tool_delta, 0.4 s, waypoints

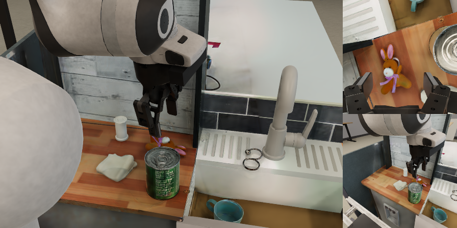R -14 396 597, 10 99 13, -46 16 -87, 62. Camera 639, 0 54 84, 100 0 0

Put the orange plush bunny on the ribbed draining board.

R488487516500498501501
